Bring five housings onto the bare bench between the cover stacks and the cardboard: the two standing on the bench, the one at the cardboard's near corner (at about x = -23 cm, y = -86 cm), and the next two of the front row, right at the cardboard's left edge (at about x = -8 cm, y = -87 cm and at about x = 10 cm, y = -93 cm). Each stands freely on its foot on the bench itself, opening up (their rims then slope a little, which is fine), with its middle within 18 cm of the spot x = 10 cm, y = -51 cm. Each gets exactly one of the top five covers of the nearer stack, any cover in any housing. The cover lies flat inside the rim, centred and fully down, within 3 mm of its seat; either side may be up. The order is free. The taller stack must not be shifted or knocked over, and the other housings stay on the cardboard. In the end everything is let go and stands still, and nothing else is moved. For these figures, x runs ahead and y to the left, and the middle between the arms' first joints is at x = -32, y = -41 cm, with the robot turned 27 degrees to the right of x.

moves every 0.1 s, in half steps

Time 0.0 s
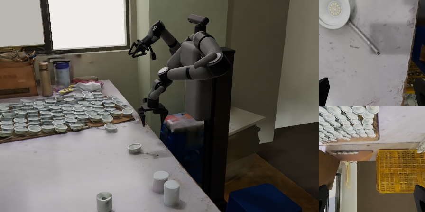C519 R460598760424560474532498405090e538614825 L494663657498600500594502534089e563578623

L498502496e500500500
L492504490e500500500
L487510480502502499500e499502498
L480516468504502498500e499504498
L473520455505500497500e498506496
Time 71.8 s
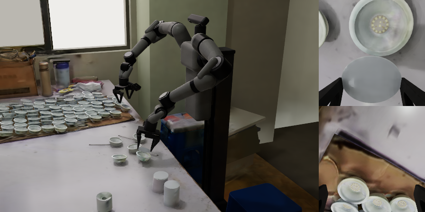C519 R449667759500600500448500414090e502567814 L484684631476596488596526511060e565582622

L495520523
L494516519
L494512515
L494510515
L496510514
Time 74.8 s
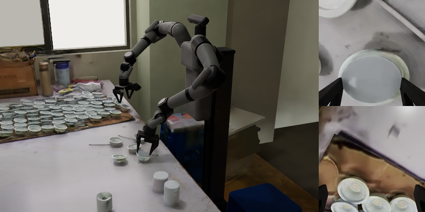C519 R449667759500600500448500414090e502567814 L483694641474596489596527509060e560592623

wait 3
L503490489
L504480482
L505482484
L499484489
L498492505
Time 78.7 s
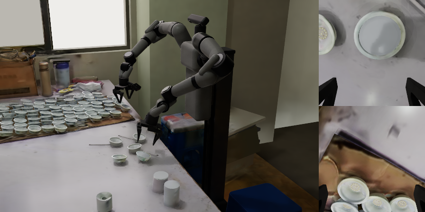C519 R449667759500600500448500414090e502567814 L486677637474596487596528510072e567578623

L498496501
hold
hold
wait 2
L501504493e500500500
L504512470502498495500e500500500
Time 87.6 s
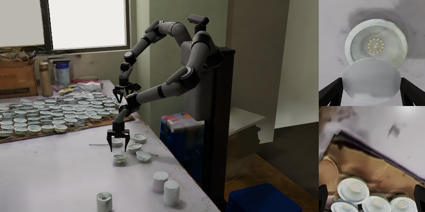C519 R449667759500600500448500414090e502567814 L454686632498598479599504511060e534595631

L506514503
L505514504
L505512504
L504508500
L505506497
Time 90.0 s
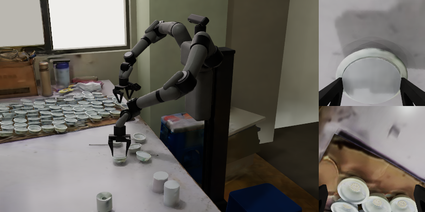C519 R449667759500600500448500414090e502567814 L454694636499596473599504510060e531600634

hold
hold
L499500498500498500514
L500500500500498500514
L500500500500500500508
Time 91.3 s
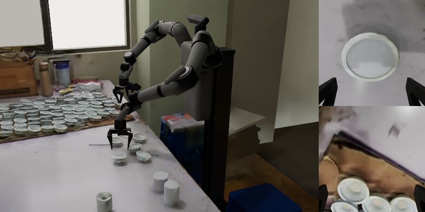C519 R449667759500600500448500414090e502567814 L455686637498596473600504509072e533595632

L521414468
L517450481
L509482491
L507502501
L506504503
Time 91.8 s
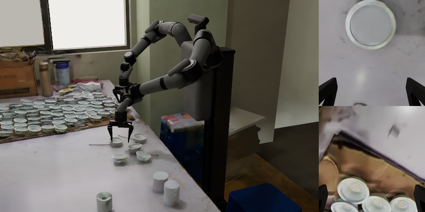C519 R449667759500600500448500414090e502567814 L457674632497596471599506510072e537587630

L506504503
L506502503
L505502502
L504502503
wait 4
L506504490502498499500e505500497
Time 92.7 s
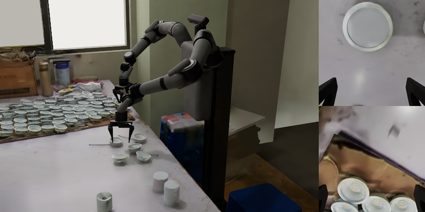C519 R449667759500600500448500414090e502567814 L458675633499596472599504511072e538587629

L523514462504496495500e518500490
L546528425510494492500e536498483
L568534387512490493500e555494475
L590532360514484497500e567490472
L607528357517482498500e575486475
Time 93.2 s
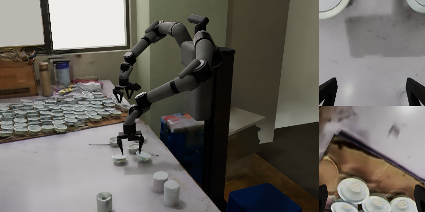C519 R449667759500600500448500414090e502567814 L474682613506599484599496516072e548585625

L616518361519480501500e575482479
L618504369516480505500e574478485
L613490381512482509500e568474490
L596480400508486511500e556474494
L572476424506488511500e542480498
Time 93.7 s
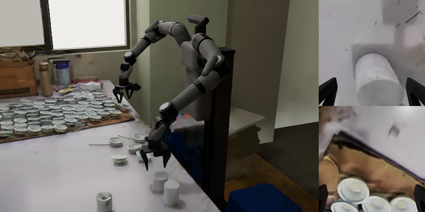C519 R449667759500600500448500414090e502567814 L499683588504600498596497528072e563580622

L542480452504492507500e524488498
L514490479e509496500
L494498494
L490498499
L491496496
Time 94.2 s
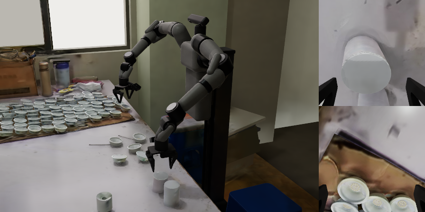C519 R449667759500600500448500414090e502567814 L506681582502600500595498531072e567579621

L491496496
L489496497
L492498498
L496498500
hold
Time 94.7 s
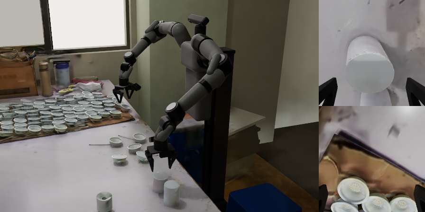C519 R449667759500600500448500414090e502567814 L505681581501600500595499531072e566579621

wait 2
L500508496
L499516494
L502522495
L503520501
L502510499
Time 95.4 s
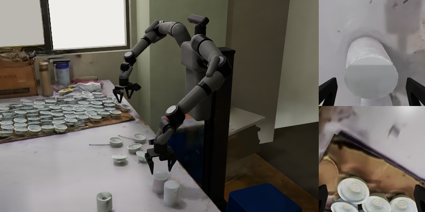C519 R449667759500600500448500414090e502567814 L504683581500600501595499532072e565581621

L501508497
L501510493
L504514495
L504512498
L503510496
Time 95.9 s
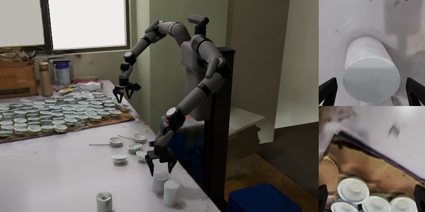C519 R449667759500600500448500414090e502567814 L505685580500600501595499532072e565583621

L501506497
L502504499
L502504499
L502504499
L502504499
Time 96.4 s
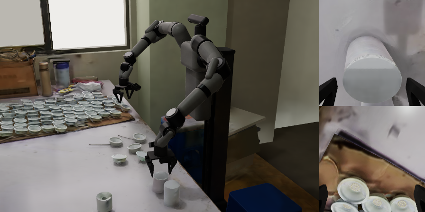C519 R449667759500600500448500414090e502567814 L504686580501600501595499532072e564583621

hold
L502500499498500501495
L500500500498500501495
L504502500499500498490
L504500498499500498492
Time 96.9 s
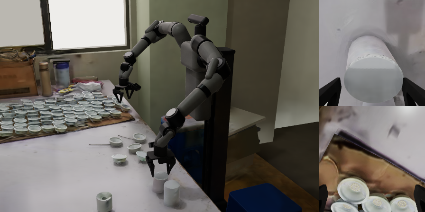C519 R449667759500600500448500414090e502567814 L504686579500600500595500531062e564583621

L504500500500500500495
hold
hold
hold
hold
hold
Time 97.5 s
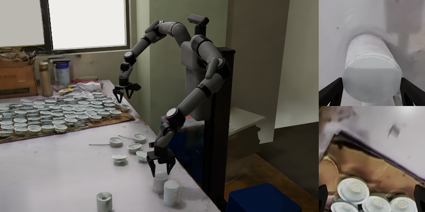C519 R449667759500600500448500414090e502567814 L505686579500600500595500531060e564583621

hold
hold
hold
L498500501500500500514
L500500500500500500514
L500500500500500500508
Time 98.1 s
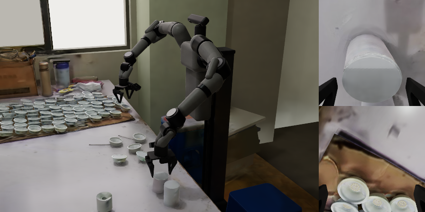C519 R449667759500600500448500414090e502567814 L505686579500600500595500531072e564583621

hold
hold
hold
hold
L500502500
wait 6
L499500498500500500495
L499500498500500500495
L498500501500500500490
L496498502500500500491
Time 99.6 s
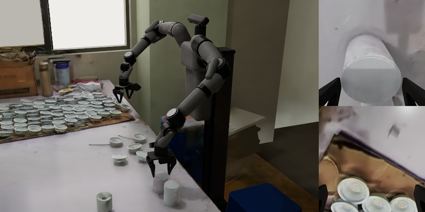C519 R449667759500600500448500414090e502567814 L505686579500600500595500531062e564583621

L497498499500500500495
L499500498
hold
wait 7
L500500500500500500514
L500500500500500500514
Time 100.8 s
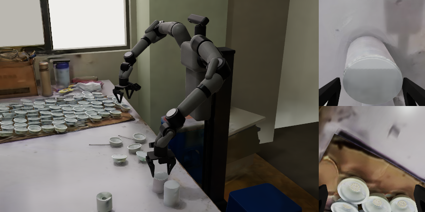C519 R449667759500600500448500414090e502567814 L504686580500600500595500531069e564583621

L502500499500500500508
L504498498
L504498498
L503498496
L500490500
L498482505
L500478504
L500478504
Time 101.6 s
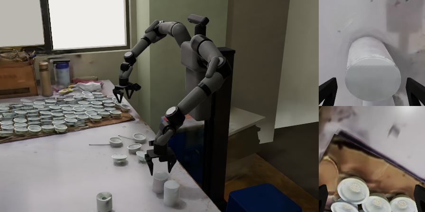C519 R449667759500600500448500414090e502567814 L504685580500600500595500530073e565582621

L502488504
L505498502
L504506500
L505510497
L502508499
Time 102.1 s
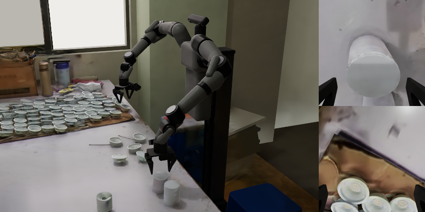C519 R449667759500600500448500414090e502567814 L504683580500600499595500531073e565581621

L502510499
L498510501
L499510498
L496508497
L494506497
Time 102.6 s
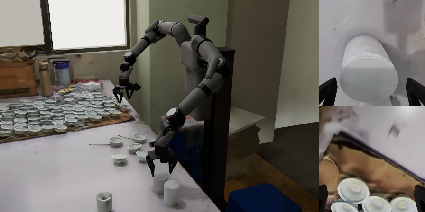C519 R449667759500600500448500414090e502567814 L505686580501600500595499532073e565582621

L495504498
L495500498
L495498498
L495498498
L495500498
L496500500
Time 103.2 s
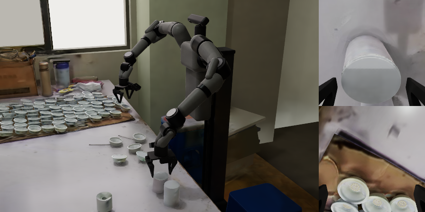C519 R449667759500600500448500414090e502567814 L505686579500600500595500531073e564583621

L498500501500500500495
L500500500500500500495
L500500500500500500490
L498500501500500500491
L501500502500500500495
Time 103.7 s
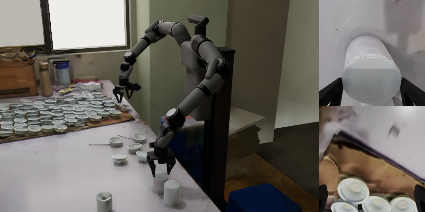C519 R449667759500600500448500414090e502567814 L505686579500600500595500531060e565583621

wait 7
L500496500
L500492500
L499486503
L501482506
L493480517
L492484527
